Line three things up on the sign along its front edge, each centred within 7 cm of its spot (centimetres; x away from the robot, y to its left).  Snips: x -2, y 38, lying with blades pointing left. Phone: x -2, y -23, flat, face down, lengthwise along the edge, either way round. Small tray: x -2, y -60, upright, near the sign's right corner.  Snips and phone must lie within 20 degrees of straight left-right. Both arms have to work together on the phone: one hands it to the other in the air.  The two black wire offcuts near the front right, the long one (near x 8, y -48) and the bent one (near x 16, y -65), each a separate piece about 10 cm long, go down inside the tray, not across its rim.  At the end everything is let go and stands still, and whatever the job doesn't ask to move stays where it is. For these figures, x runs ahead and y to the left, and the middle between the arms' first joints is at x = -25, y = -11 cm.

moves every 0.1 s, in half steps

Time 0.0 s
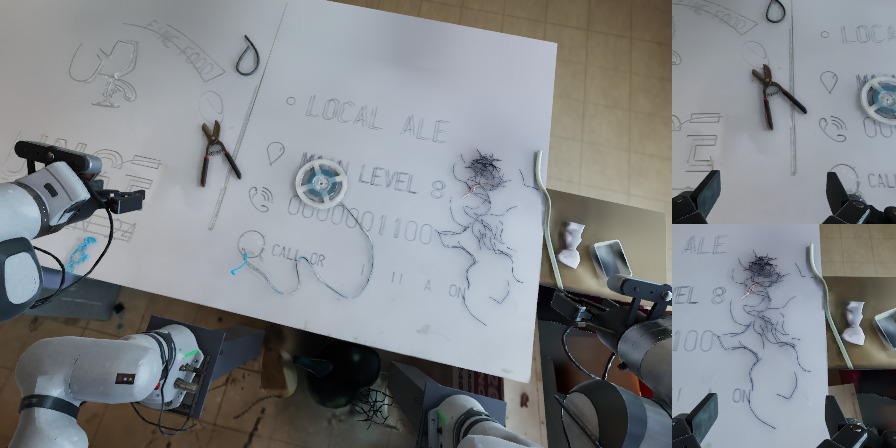C575 R621676265511589544598499478089e574624123 L389670317511587549597501476089e375625167

R520516506498498500460 L501520516496496501500
R540530514494496501460 L503538532494494499500
R558542520492494502460 L503554549492492500500
R559538524492494502466 L503552551492492500500
R556536520494494501476 L502548547490492500500
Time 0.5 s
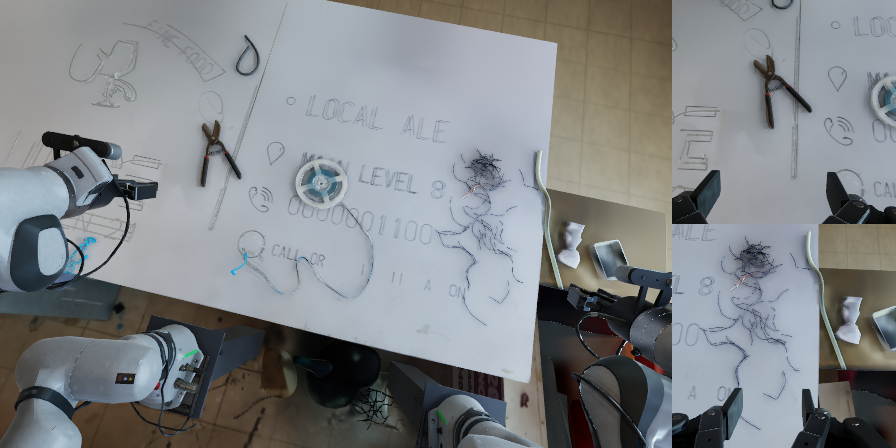C575 R631685268508591540598499482048e579615132 L389681326508590543598500482089e377614178

R554538521494494501487 L504548548492490500500
R554540521494494501500 L503550549492490500500
R556538520494492501500 L504552546492492500500
R556538520495492503500 L504550546490492500500
R556538520493494504500 L503548549492492500500
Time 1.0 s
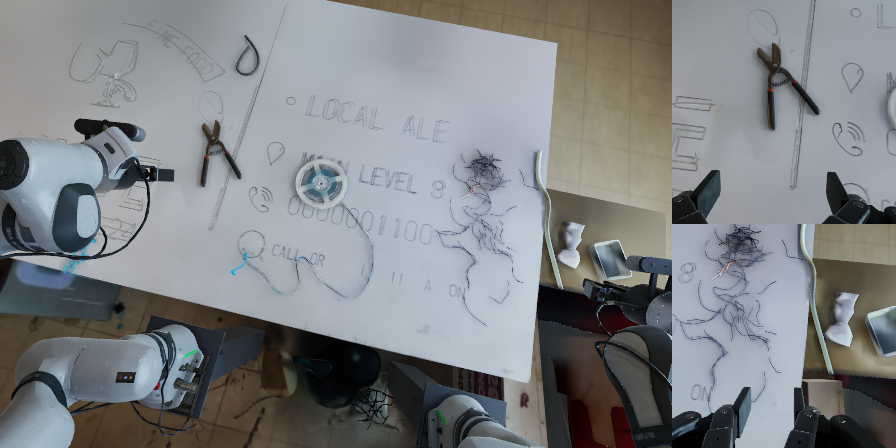C575 R645695273504594535599500488040e588605147 L390694337505593536599498490089e380602199

R554538523492494502500 L504550548492490500500
R554538523494494501500 L502550547492490500500
R554538523495494503500 L504552548490492500500
R556540520495494503500 L503550549492492500500
R556538522494494501500 L501550549492492500500
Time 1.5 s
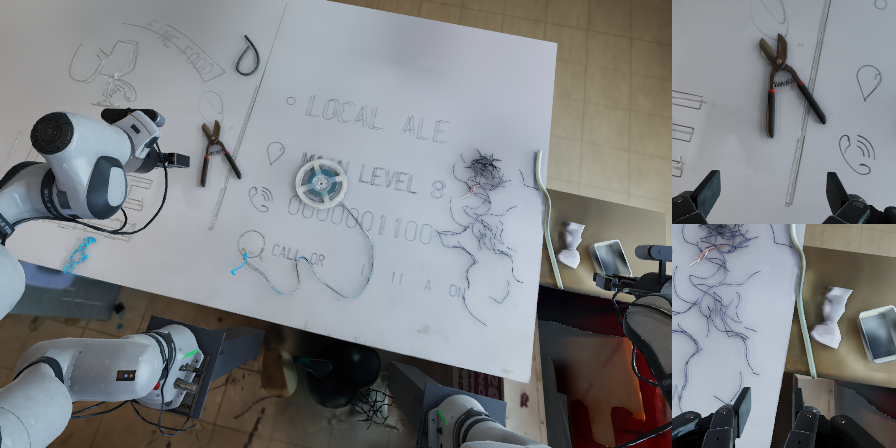C575 R659706277501596529600501493040e596599166 L391708349503596529600497498089e383597222

R554540523494494501500 L500550547492492500500
R556538520493494504500 L503550549490492500500
R556538522493494504500 L503552549490490502500
R556538522492492502500 L503552549492490502500
R554540523494492501500 L502550547492492500500
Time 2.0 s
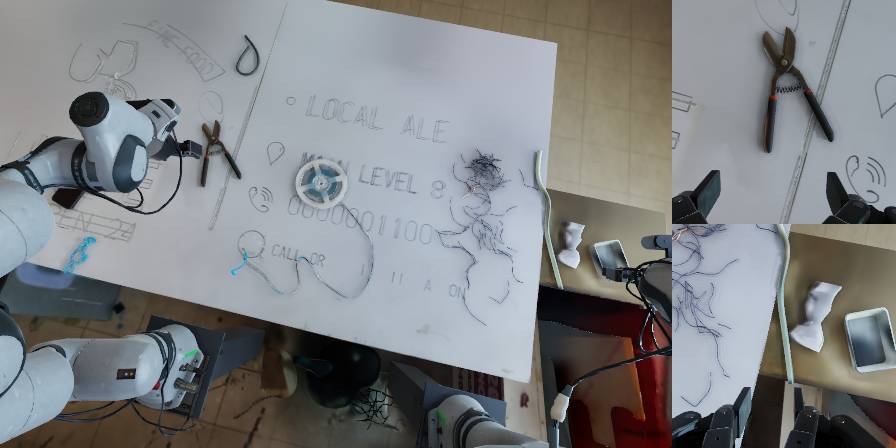C575 R673716282499597522600502499040e601599190 L392721360501598521600497506089e383599244

R556540520495494503500 L502550547492492500500
R556538520495494503500 L503550549490492500500
R556538520493494504500 L504552548490492500500
R554538521492494502500 L502552547490492500500
R556540520494494501500 L502550547492492500500
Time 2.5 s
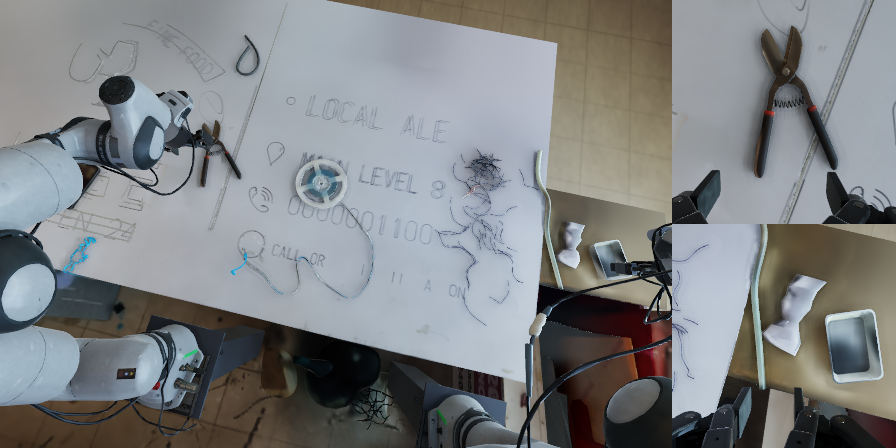C575 R687726287496599516600503504040e603606215 L393735371501599513599497513089e383606264

R554538523495494503500 L502550547492492502500
R556538520495494503500 L504550548490492500500
R556538522493494504500 L502552547490490500500
R554540523495494503500 L503550549490490500500
R554540523495494503500 L502550547490492500500
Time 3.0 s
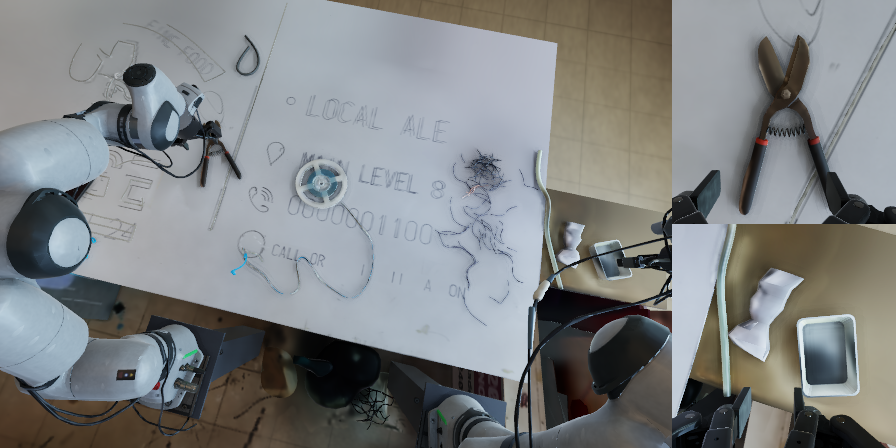C575 R701737291493599510599506509040e611619232 L394748383500600505598499522089e384616280

R556538522495494503500 L506548546490492500500
R554538521493492504500 L504548544492492500500
R554538523492492502500 L502526526496496501500
R556538520494494501500 L502508510
R534522515 L500492498
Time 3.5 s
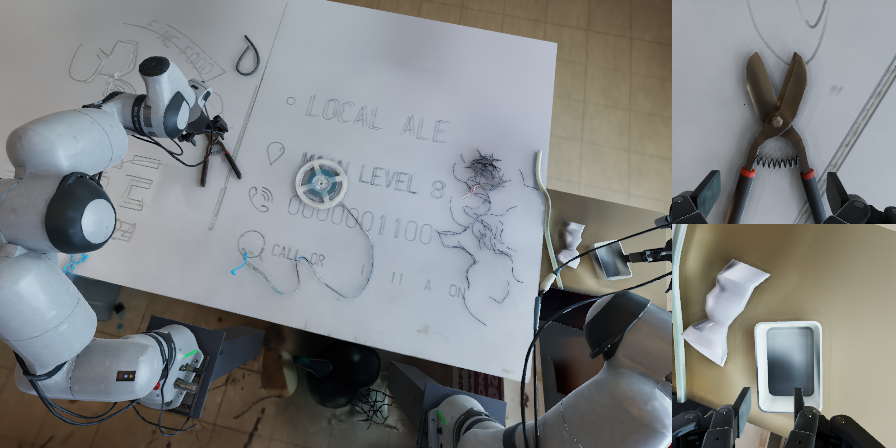C575 R714747296491600503599508514040e622634241 L395756390500600500597500525089e385625290

R529518512497498503500 L499496496
R527516512497496503500
R534524513494496501500
R524520507
R516510507
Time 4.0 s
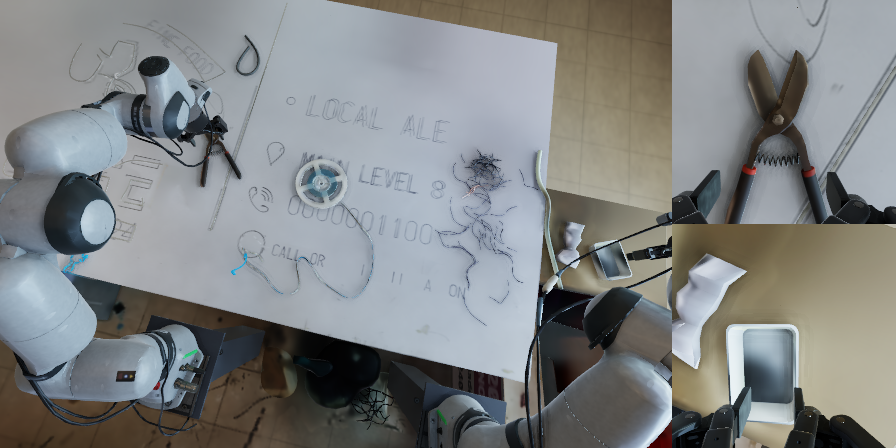C575 R720752298490600500598509516040e629643243 L394755389500600500597500525089e385625289

R514506507498498502500
R517512504
R517514504
R511508506498498500500
R510506506
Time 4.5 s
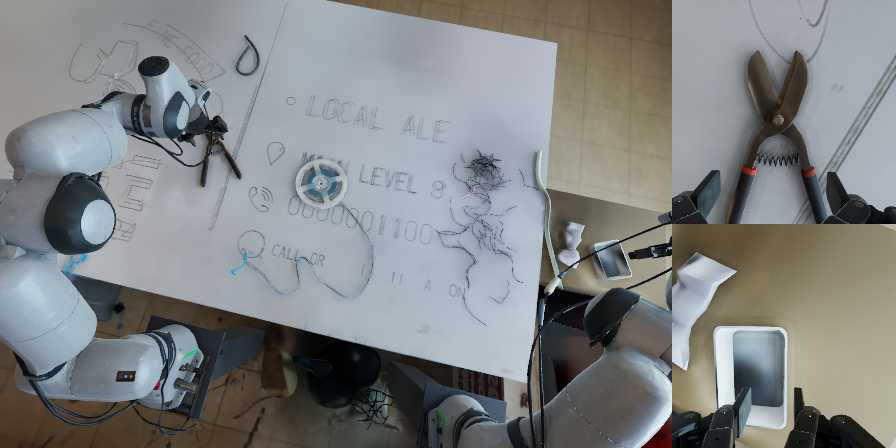C575 R723754299489599499598511517040e632648243 L394755389500600500597500525089e385625289

R513508505
R513508503
R505502503
hold
hold
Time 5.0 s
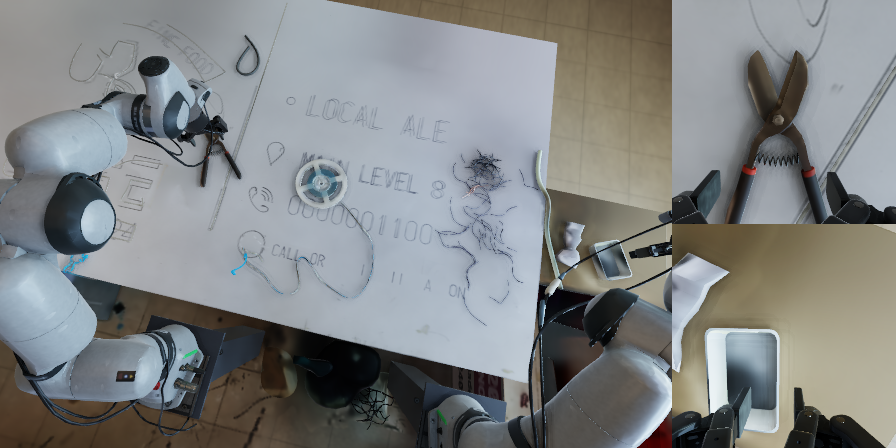C575 R725755300489599499598511517040e634651243 L394755389500600500597500525089e385625290

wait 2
R501520496 L500520498
R501540496498498500500 L502542498
R501556496 L503558497
R500554500 L504558499
R500536502 L500540502
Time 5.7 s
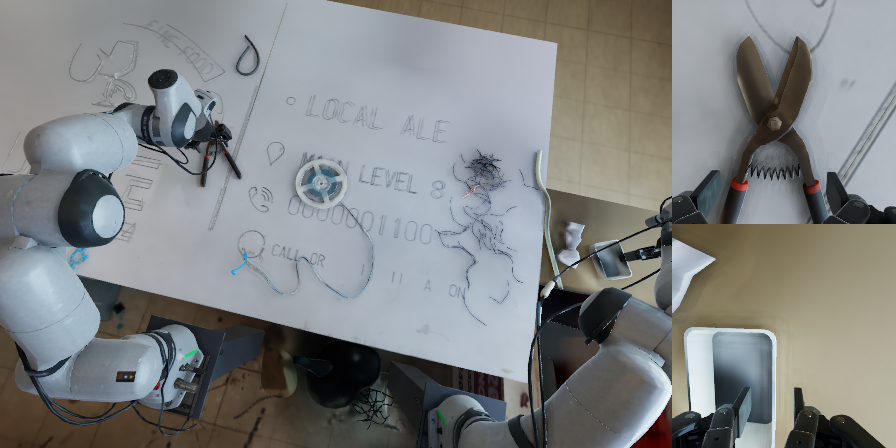C575 R724765299489599497598511518040e635655244 L395766388500600500597500525089e385629293

R500528502 L498532502
R500520502 L498522502
R500518502 L500518502
R500510502 L500510502
R500508502 L500508502
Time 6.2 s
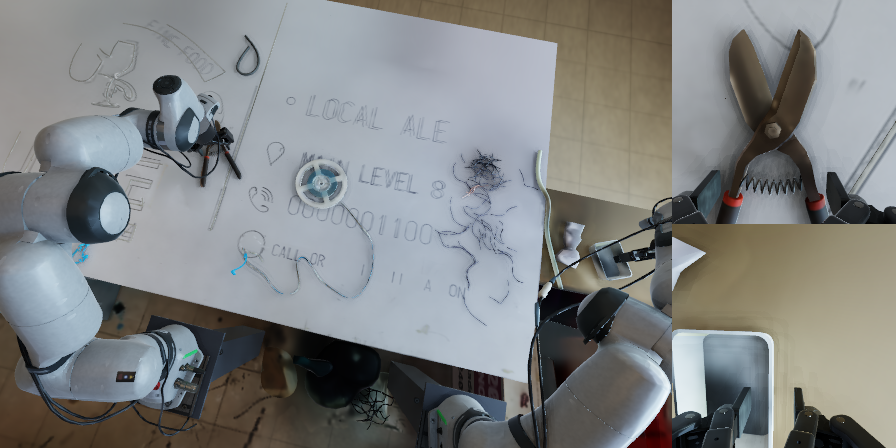C575 R724769299489599497598511518040e636657244 L395771388500600500597500525089e386632295

R500506502502500500460 L500506502500500500488
R500504502502500500460 L498504502500500500488
R500502502502500500464 L498500502500500500478
R500500502500500500474 L500496502500500500488
R500500502500500500485 L500494500500500500476
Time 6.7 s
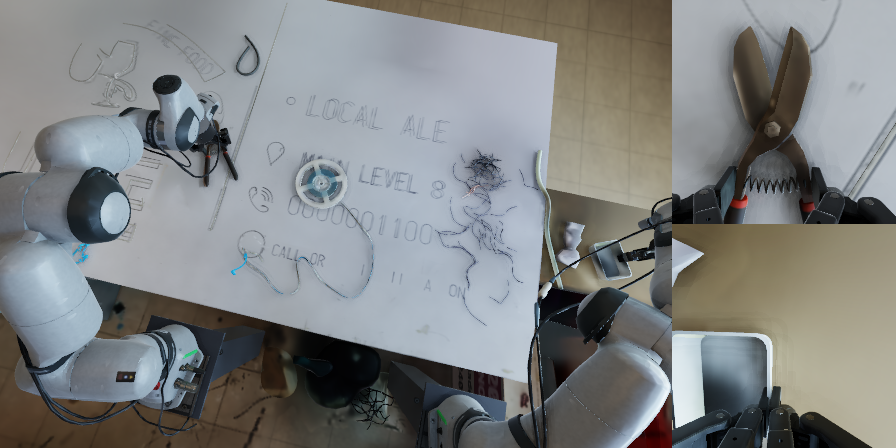C575 R724770299489599498598511518004e636657244 L395770389500600500597500526066e386632295

L500496498498500500486
L500496498500500500460
L500496500500500500460
R500476500 L500498500500500500460
R500454500 L500500498500500498460
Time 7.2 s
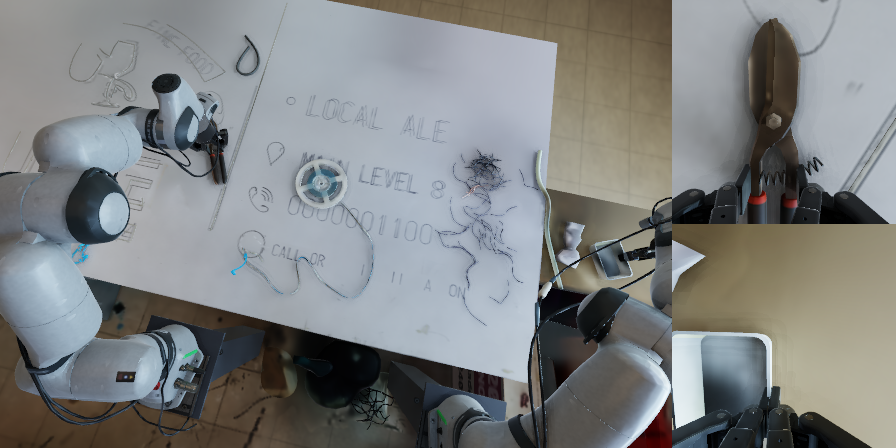C575 R724768299489599498598511518004e635656244 L395769389500600500597500526041e386631294

R500456498 L500500498500500498460
R497456497 L500484498500500498460
R499458496 L500468498498500500460
R497464497 L502462500
R495480497 L502468502
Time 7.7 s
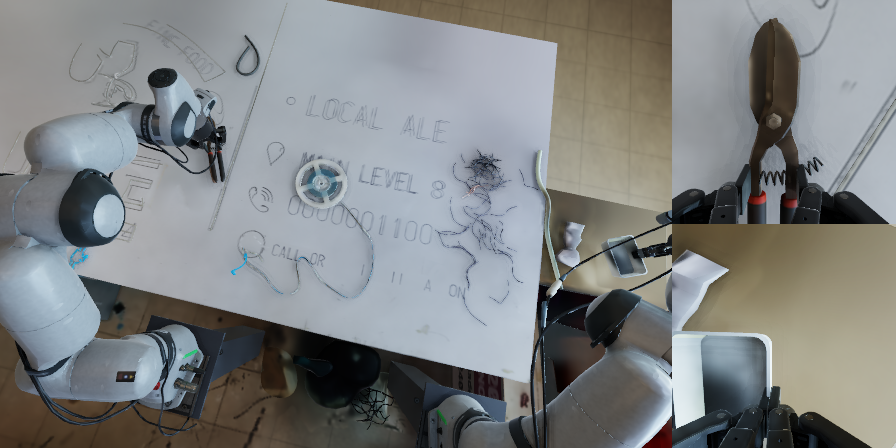C575 R724757299489599498598511518004e634650242 L395765389500600499597500526041e385629293

R499506494 L502484502
R500506500 L500486500
R500498500 L500480500
L500480500
L500488500
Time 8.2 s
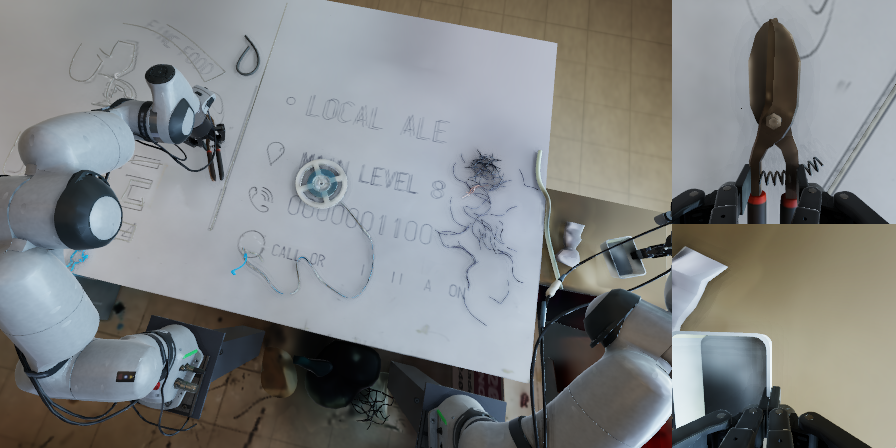C575 R724758299489599498598511518004e634651243 L395762389500600499597500526041e385628292

L500496500
L500496500
L500494502
L500494502
hold
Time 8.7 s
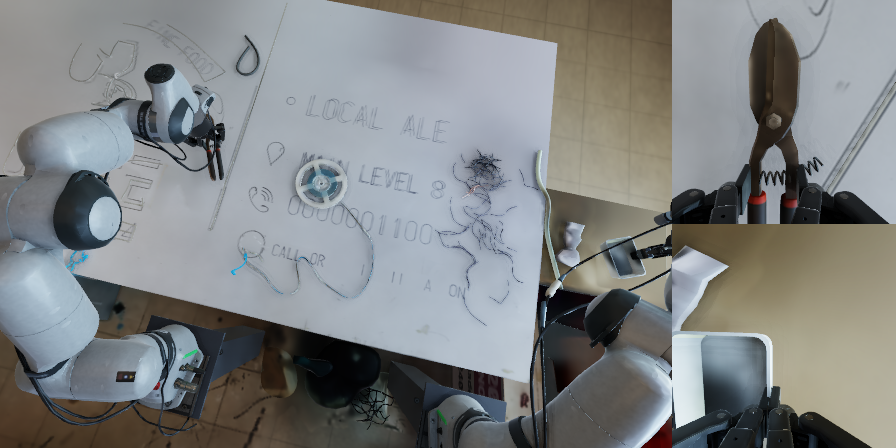C575 R724758299489599498598511517004e633650243 L395761389500600500597500526041e385627291

hold
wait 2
R479500486500492500496 L496500480500492500490
R455500473500484500497 L489500459500484500490
R436500463502480498496 L485500440500478502490
R436500463502480498497 L484498438500476502490
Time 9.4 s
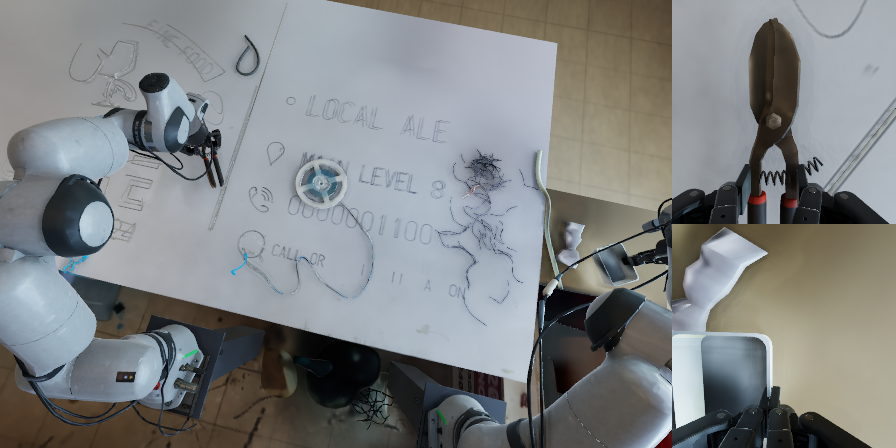C575 R715757294490599496595511529004e628641242 L392761380500600499593501538041e385623287

R440502460500480500497 L486500438498476502490
R442500460500480500496 L487500439498476500490
R442500462502480500496 L485500440498476502490
R438500462502480498497 L487498439500476502490
R441500464500480498497 L486498438500476502490
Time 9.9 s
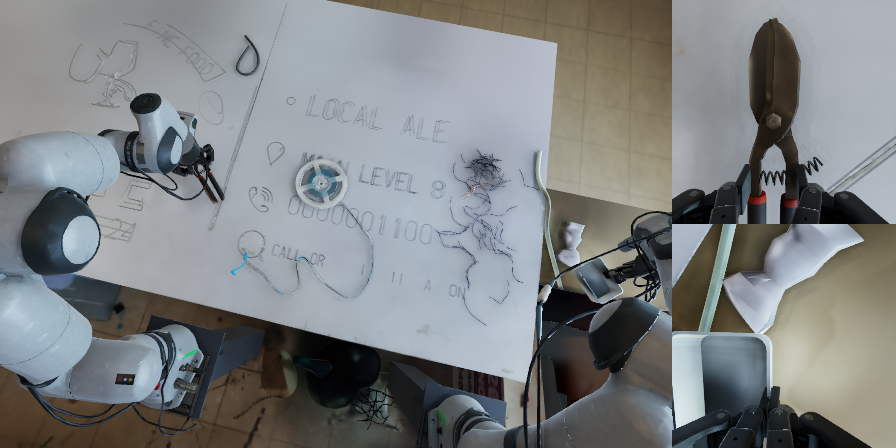C575 R700758284490599495588511546004e618627237 L389761364499600497582503558041e386616280

R441500464500480498497 L486500438500476502490
R441500464500480500497 L485500440498476502490
R442500462502480500496 L487500441498476502490
R440500462502480500497 L487498439500476500490
R441500464502480500497 L485498440500476502490
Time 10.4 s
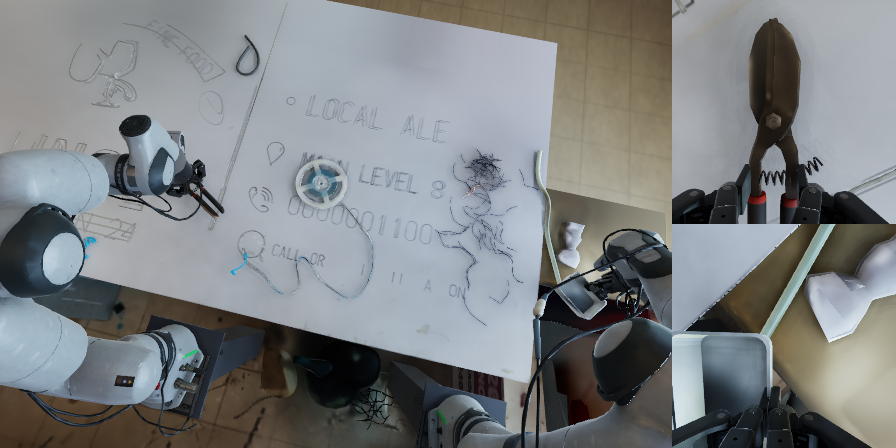C575 R684758274491599493578511562004e611617230 L385761349499600495566505575041e385610272

R441500464500480500497 L484500438500476502490
R443498465500480498497 L487500439498478502490
R441498464500480498497 L485500440498478502490
R440498462502480498497 L485498440498476502490
R442500462502480500497 L485498442500476502490
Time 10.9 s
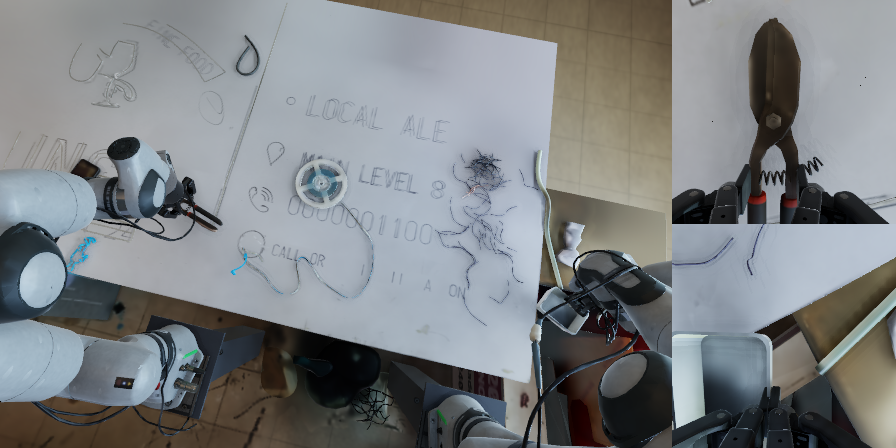C575 R668758265493599491565511575004e605609220 L381761333499600492548507587041e384605264

R445500463502480500497 L487498439500476502490
R445498465500480500497 L485498440500476502490
R443498465500480498497 L485498440498476502490
R443498463502480498497 L485498440498476502490
R443498463502480498497 L485500440500478502490
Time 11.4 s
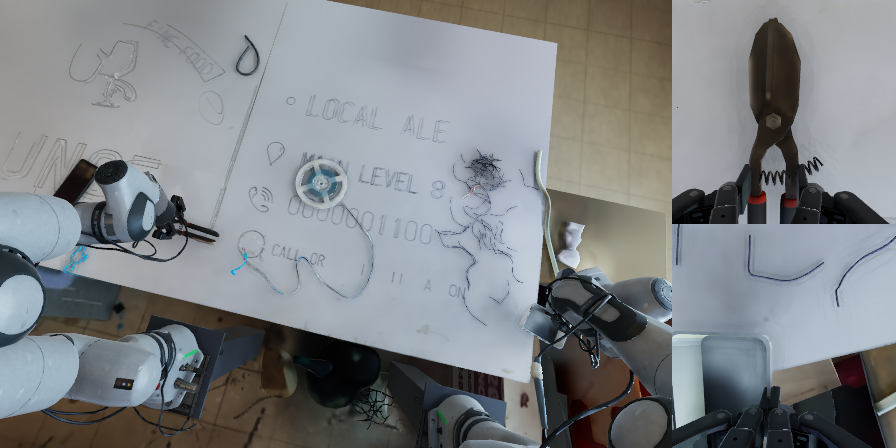C575 R653758255495599490549511587004e601603209 L377761317499600491527509596041e382601255

R443498463502480500497 L485498442500478502490
R445498463500480500497 L485498440498476502490
R445498463500482500497 L483498442498476502490
R445498463502482498497 L483498440500478502490
R446498469502482498497 L483502442500478502490
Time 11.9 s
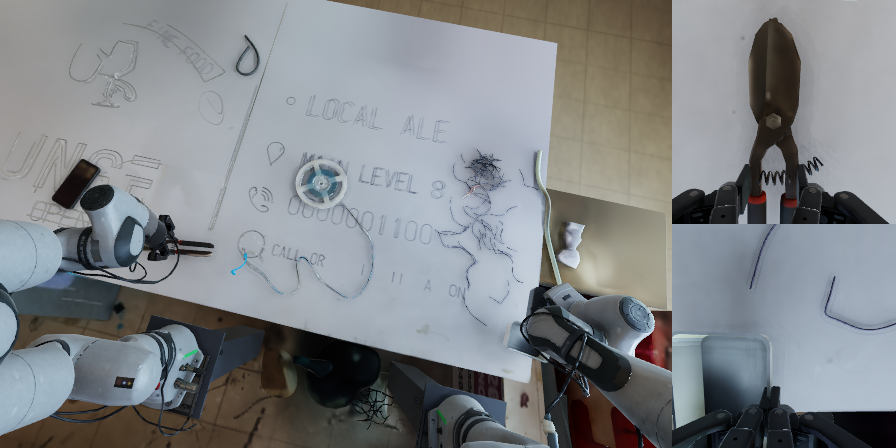C575 R637758245496599490532511594004e599599196 L373761302500599489505511599041e379599246

R453500472502484498497 L487506452500482502490
R469500480500488500497 L491506467500488502490
R481510488500492500497 L494512483502492502490
R488516490 L496514491
R489520494502496498497 L496518493502496502490
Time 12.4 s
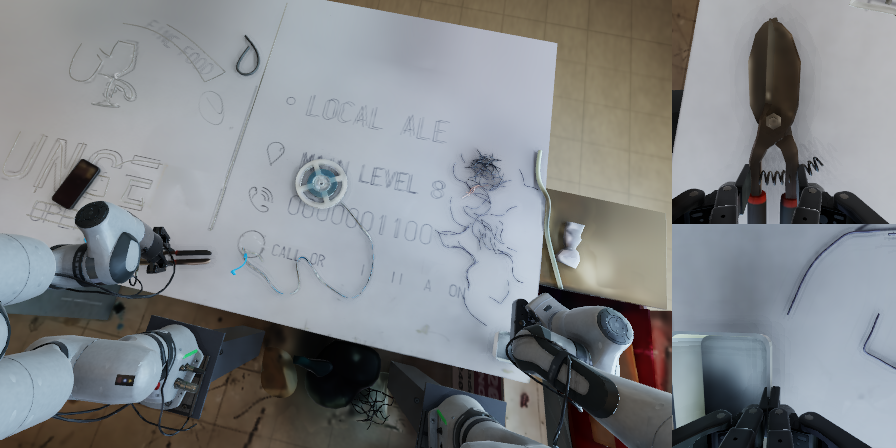C575 R629760240497599489523511597004e599598191 L371764295500599490495510599041e378598244

R491516496 L497516495
R496510499500498500497 L500510498
R500510502 L500508500
R503512505 L500510502
R503516503 L500514502502500500490
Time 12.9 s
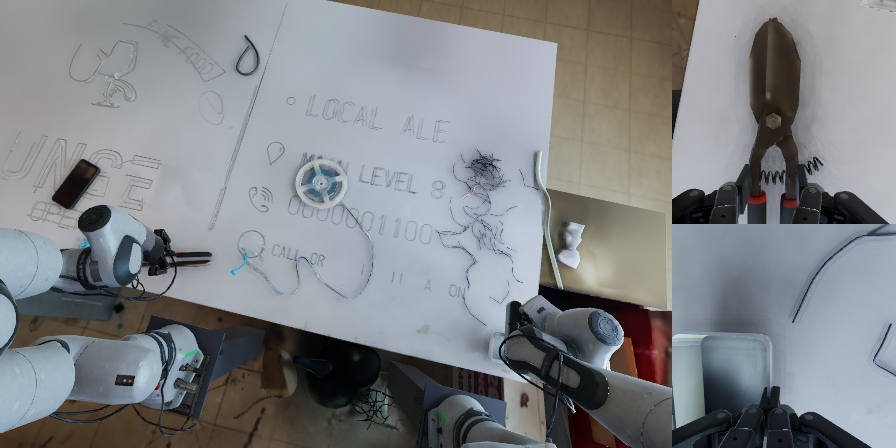C575 R628763239497599489522511597004e599599196 L371766294500600490494510599041e378599248

R505510503 L500510502
R503508503 L500508502
R503506503 L502506502
R503506503502498498526 L500506502502500500540
R503504503502498498526 L500504502502500500540
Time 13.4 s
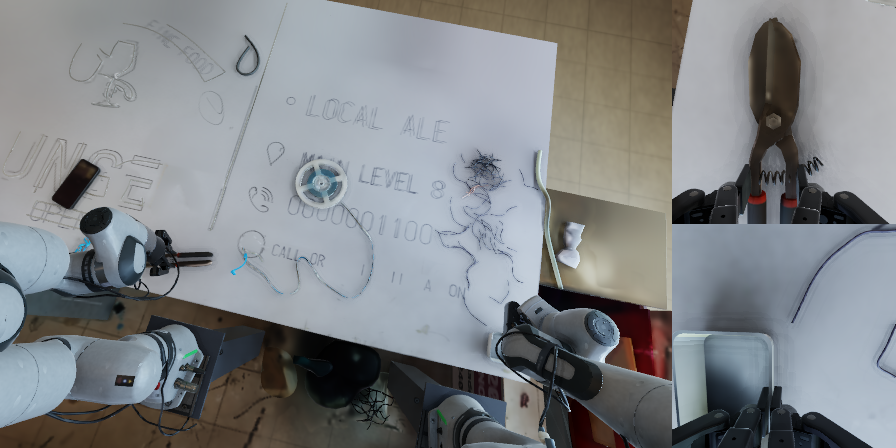C575 R628765240498599490521510597011e599599199 L371768294501600491494509599045e379600251

R502502502500500500523 L500502502502500500540
R504500501500502500513 L502502500500502500540
R505500503 L502502498500502500531
R505500503 L498502500500500502522
L498502500500500502513
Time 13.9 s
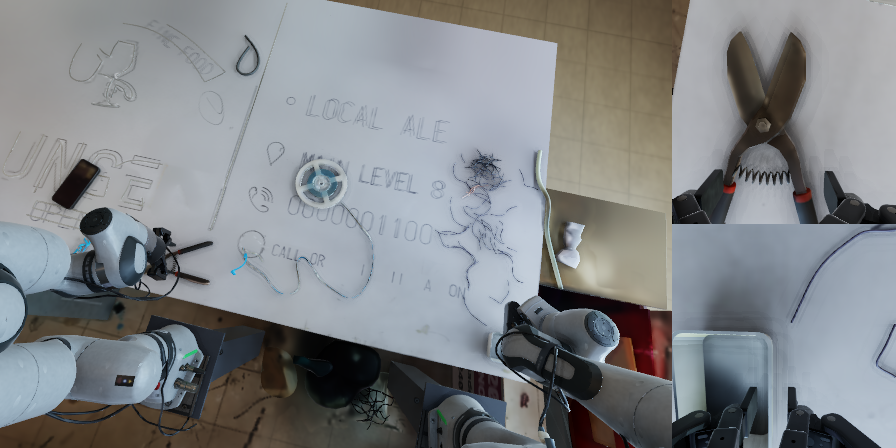C575 R628765240498599490521510597030e599599199 L371768294501600492494508599088e379600250

hold
hold
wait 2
R497472505500502500500 L498470500
R494444511500506500500 L497440503500502500500
R480448519502520500540 L474438514500516498500
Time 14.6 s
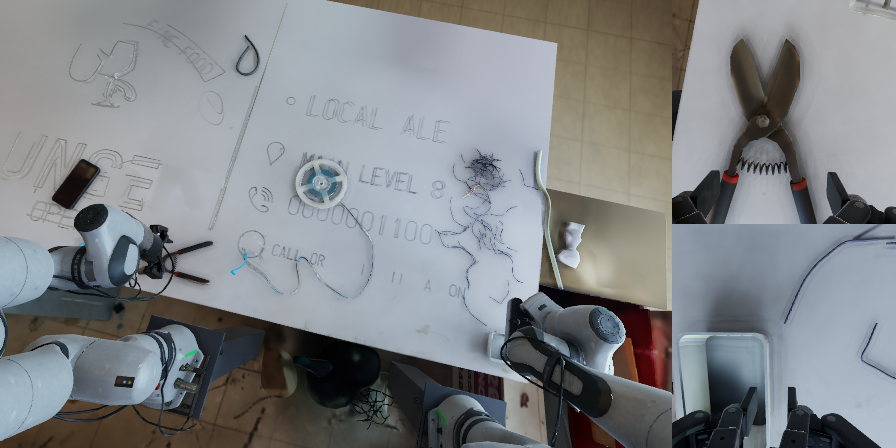C575 R627758242498600491526509596031e598598192 L370761295500600492497508600090e377598243

R465476520502532500540 L452462523500530498500
R453506527502534498540 L436496535500536500500
R454504533503534495540 L441502538500536500500
R459498529503536497536 L442500535500536498500
R459500526503536497526 L444500535500536498500
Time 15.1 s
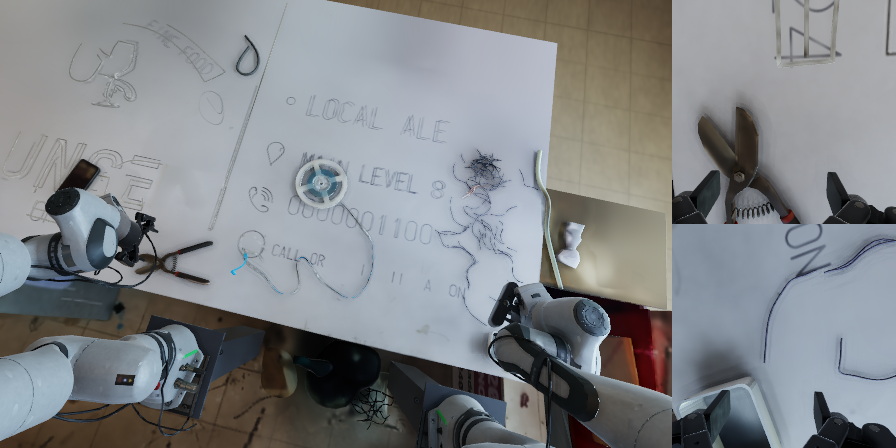C575 R617757249498600494556506583078e596598189 L356758304499600493529507595090e374599243

R455500528504534499516 L443500537500534498500
R457500528503534497507 L443502537500534498500
R457500528503536497500 L442502535500536498500
R457500530503536497500 L442500535500536498500
R473502518502520500500 L465500520500520498500
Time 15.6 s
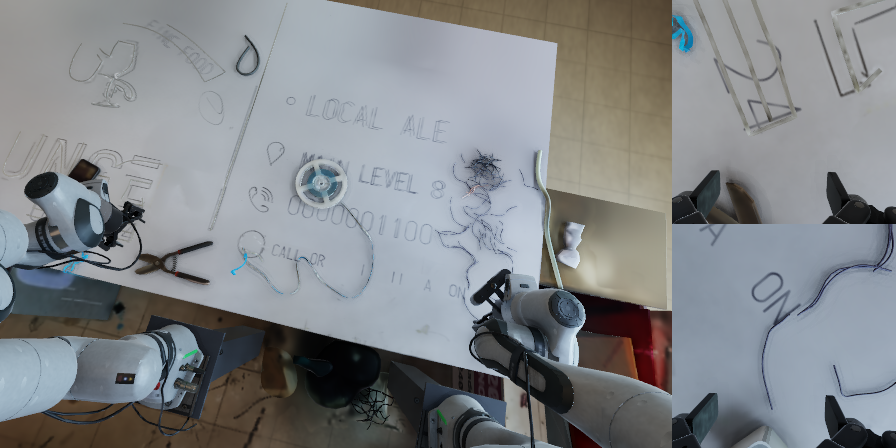C575 R607757256499600498578502562089e593598192 L341759313498600494557506582090e374601253

R479500515502516500500 L471500519500516498500
R481500515502522500500 L473500518502522500500
R471498519502522498500 L462500523502520500500
R482500510500512498500 L478502511500512500500
R492500508500506500500 L488500511500510498500
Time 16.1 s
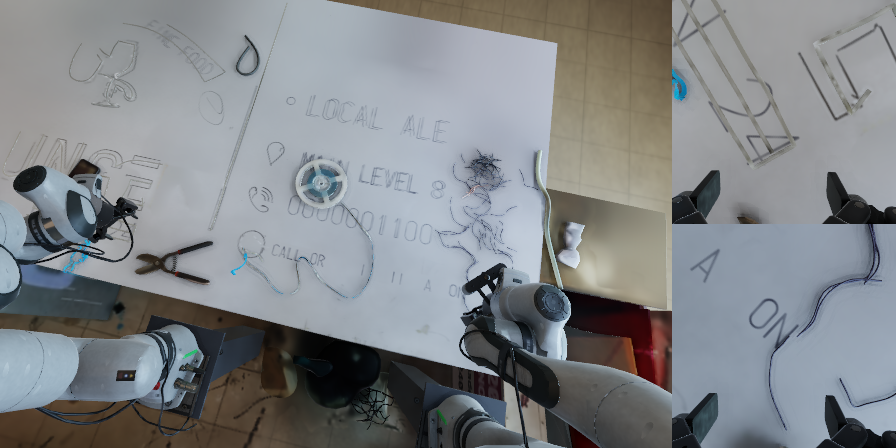C575 R602757259500600499587501550089e591598194 L335759317498600495569505572090e373603257

R495500503502506500500 L486500511500510498500
R493500506502508500500 L478500511500510498500
R491500504500506500500 L483500508500510500500
R495500503500504500500 L490500508500508500500
R493500506500504500500 L490500508500506500500
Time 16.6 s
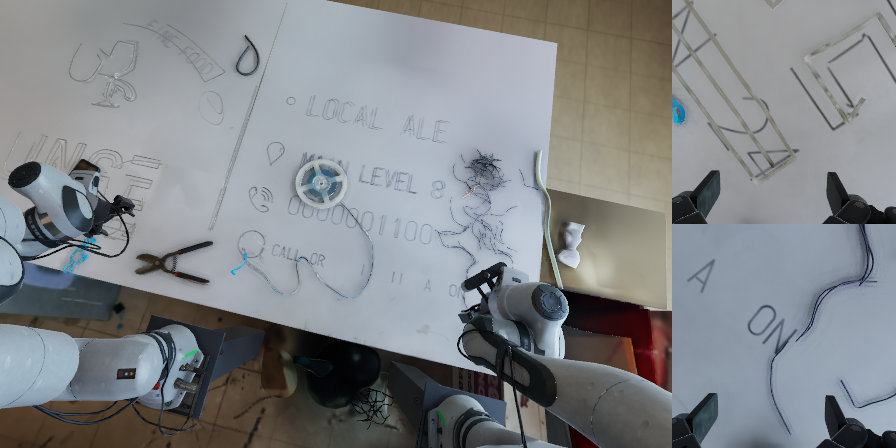C575 R601757260500600500589500545089e591598195 L331759320497600495575505566090e372604259

R493500504500506500500 L485500507500508498500
R493500504 L487500507500508498500
R497500503 L493498504
hold
hold
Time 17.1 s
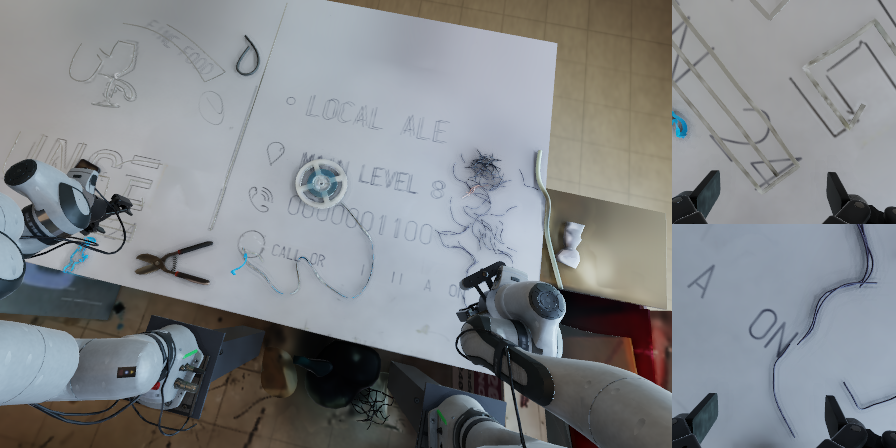C575 R600757261500600500590500543089e591598196 L330759321498600495577505563090e372604261

hold
hold
R498522498500500500463 L484500510500510500500
R497546495500500500463 L468500521500520500500
R497556495500500500467 L448502532500530498500
R500546498502500500477 L443504537500536498500
